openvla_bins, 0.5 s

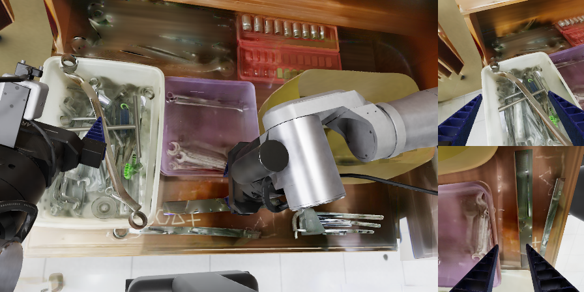R 17 81 652, -21 25 94, 2 97 -25, 44. L -239 -54 511, 5 -60 80, 94 29 17, 103. Camera 717, 24 -26 -94

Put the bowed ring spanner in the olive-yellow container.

85 175 118 107 107 142 112 128 128 128 128 128 128 255
